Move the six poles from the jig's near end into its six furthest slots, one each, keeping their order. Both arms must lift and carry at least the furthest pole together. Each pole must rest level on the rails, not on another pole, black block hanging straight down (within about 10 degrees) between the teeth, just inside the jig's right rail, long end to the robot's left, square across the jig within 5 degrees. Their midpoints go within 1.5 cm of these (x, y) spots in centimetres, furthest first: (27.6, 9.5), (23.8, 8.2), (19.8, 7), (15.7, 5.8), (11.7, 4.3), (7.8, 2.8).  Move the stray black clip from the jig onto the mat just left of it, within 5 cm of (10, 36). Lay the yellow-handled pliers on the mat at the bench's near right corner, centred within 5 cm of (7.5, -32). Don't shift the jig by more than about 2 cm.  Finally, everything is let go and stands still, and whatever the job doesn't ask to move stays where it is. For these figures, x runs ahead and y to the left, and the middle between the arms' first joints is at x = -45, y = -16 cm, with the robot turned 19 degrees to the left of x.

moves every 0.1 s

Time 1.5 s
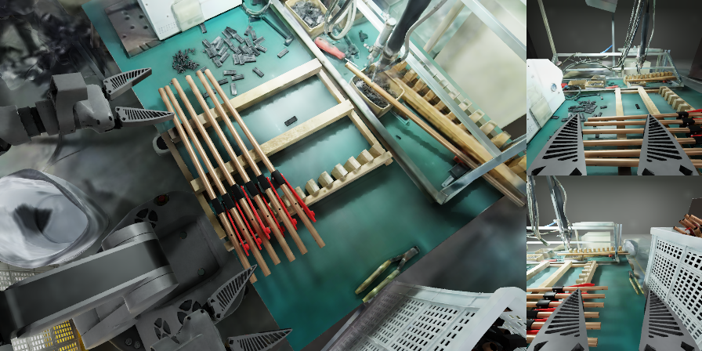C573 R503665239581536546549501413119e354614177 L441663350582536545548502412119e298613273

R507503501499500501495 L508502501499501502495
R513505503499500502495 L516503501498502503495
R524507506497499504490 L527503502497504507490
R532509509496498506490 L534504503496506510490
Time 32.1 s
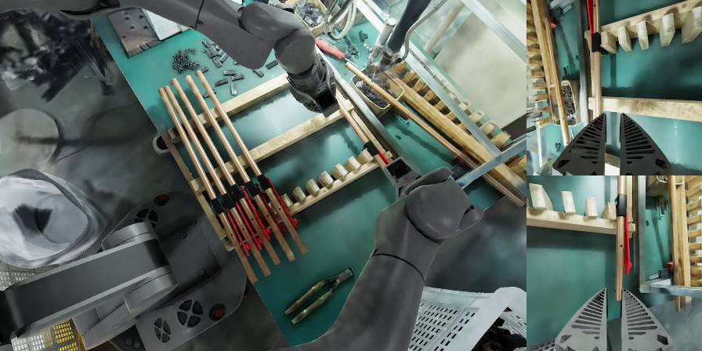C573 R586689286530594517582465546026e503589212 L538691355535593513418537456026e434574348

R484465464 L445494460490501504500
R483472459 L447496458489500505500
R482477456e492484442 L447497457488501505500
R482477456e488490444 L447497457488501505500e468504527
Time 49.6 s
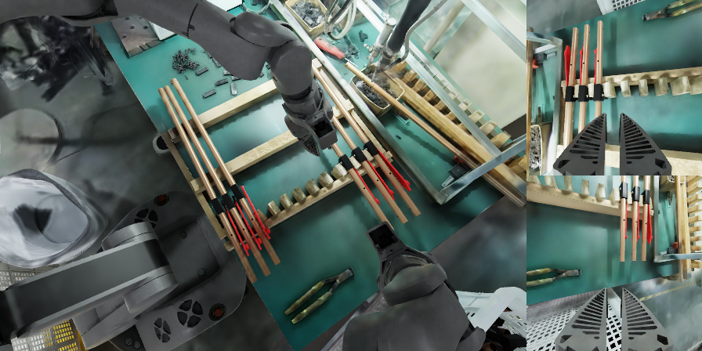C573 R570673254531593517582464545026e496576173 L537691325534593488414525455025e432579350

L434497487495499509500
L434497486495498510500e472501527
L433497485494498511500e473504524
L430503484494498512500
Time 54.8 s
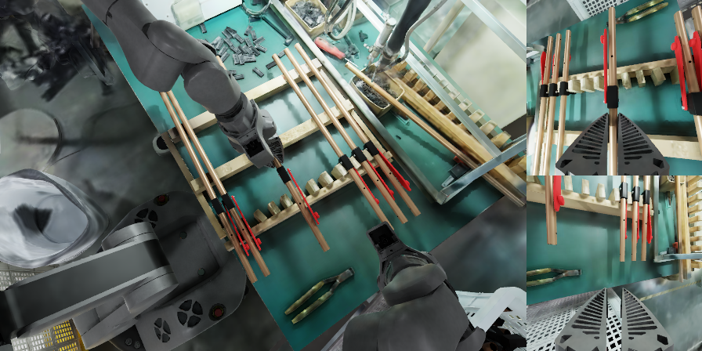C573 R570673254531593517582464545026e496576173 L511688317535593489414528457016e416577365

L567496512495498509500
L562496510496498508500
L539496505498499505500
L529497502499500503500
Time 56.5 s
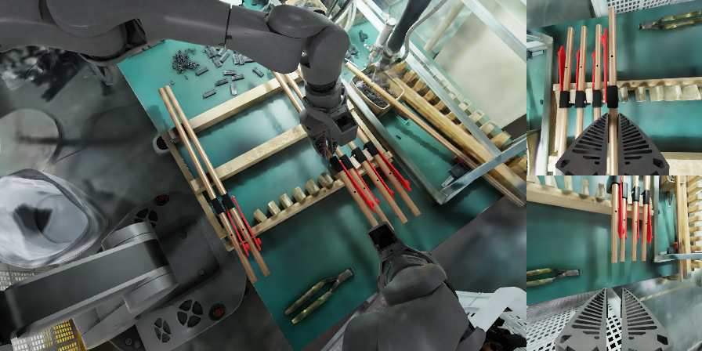C573 R570673254531593517582464545026e496576173 L540690322520596481412509454016e443579332

L499525500
L499522500
L499517499
L500511499
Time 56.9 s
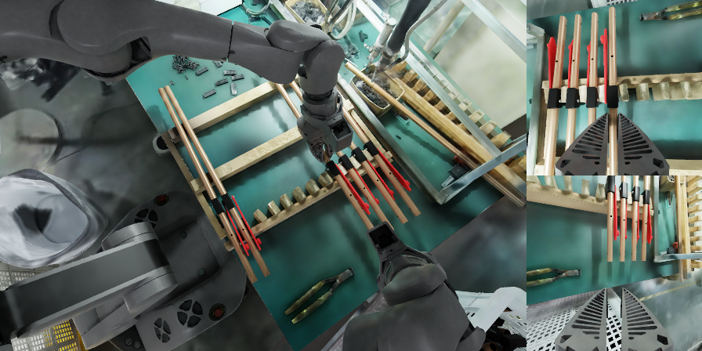C573 R570673254531593517582464545026e496576173 L539698322520596481412509454016e444584328

L501507500
L501503500500500500516
L500501500500500500516
L499501500500500500511
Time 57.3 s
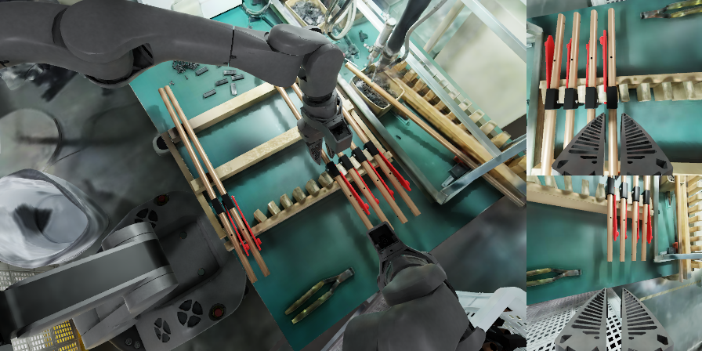C573 R570673254531593517582464545026e496576173 L540700322520596481412509454029e445585326

L500500501
Le501499497
hold
L502498498
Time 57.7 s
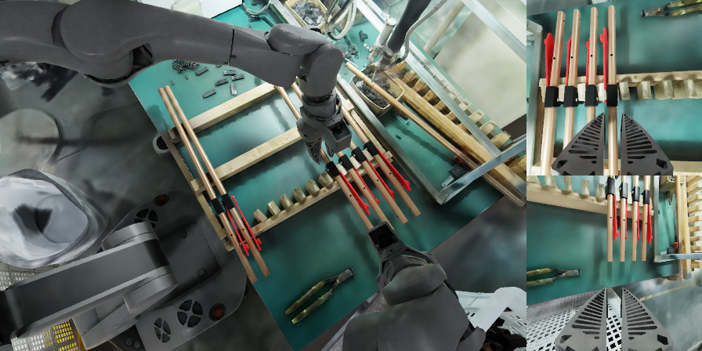C573 R570673254531593517582464545026e496576173 L540700323520596481412509454030e445585326

L501499498
hold
hold
hold
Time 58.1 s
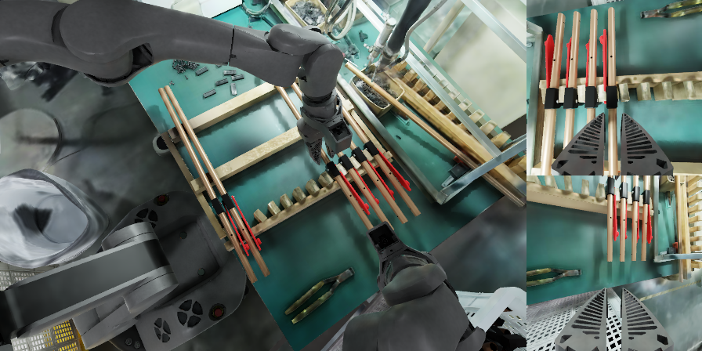C573 R570673254531593517582464545026e496576173 L540700322520596481412509454030e445585326

hold
hold
L498492502
L497484503
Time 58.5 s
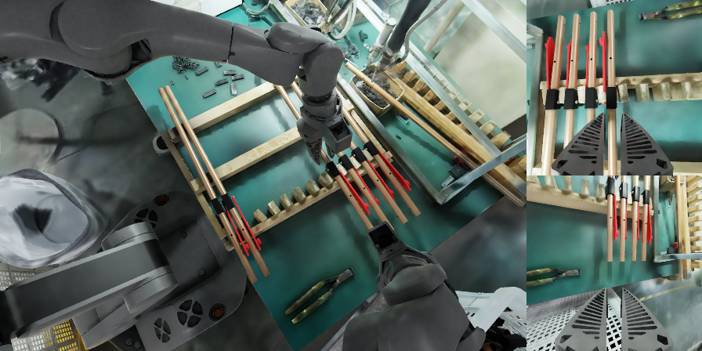C573 R570673254531593517582464545026e496576173 L539698322520596481411509454030e444583330

L486477504
L476475502500499501500
L457482497499499502500
L446491490498499503500
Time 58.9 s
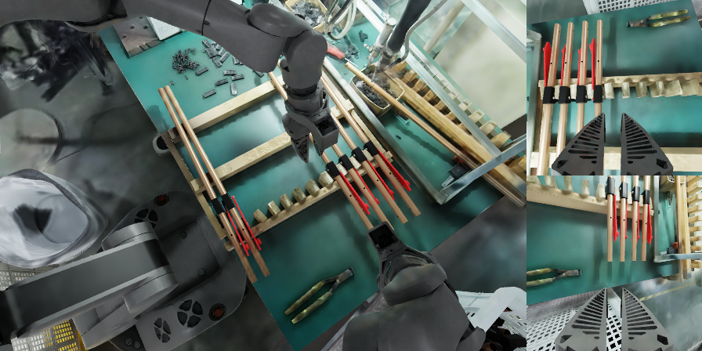C573 R570673254531593517582464545026e496576173 L530691320519596480412508454030e437576344

L436496486498499504500
L436496485498499505500
L435497484498499505500
L435497484498499505500e466508530
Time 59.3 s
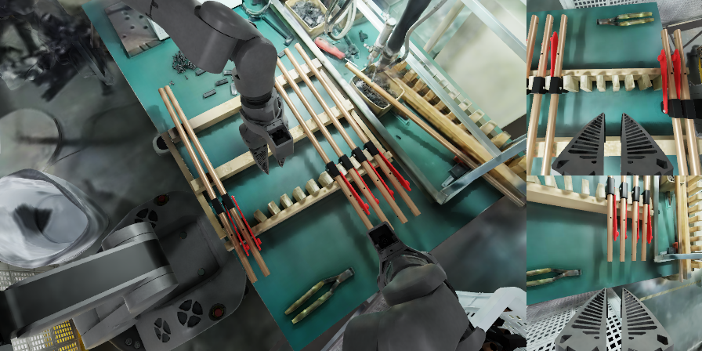C573 R570673254531593517582464545026e496576173 L503689312513596476412500453030e422573360

L435499484498499505500e466512527
L433506485498499506500
L444507487498499504500
L455506491499499503500
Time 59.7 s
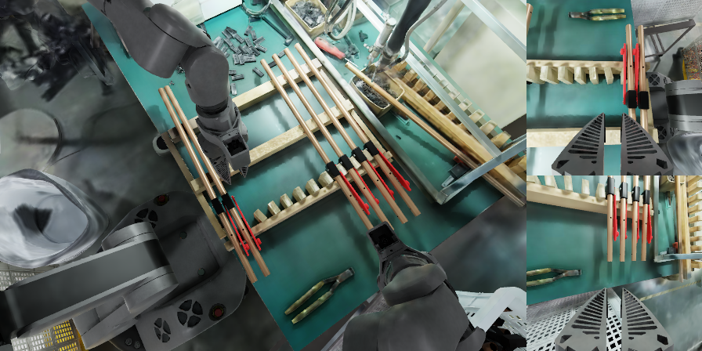C573 R570673254531593517582464545026e496576173 L480690306508596474412494452030e411577369

L469506494
L480505496
L490503498
L495502500e499497501
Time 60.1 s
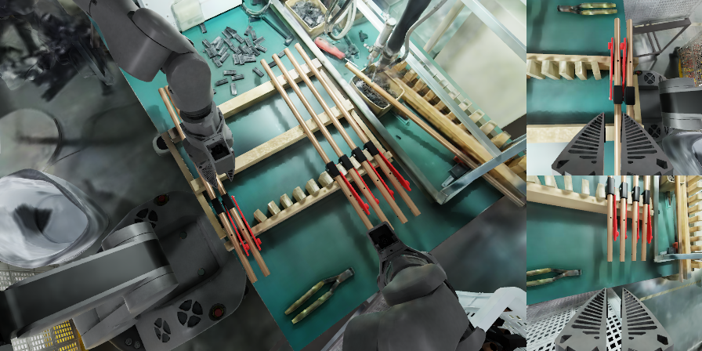C573 R570673254531593517582464545026e496576173 L473691304506596473413492452030e407579371

L498501501e500496500
L501498501
hold
hold
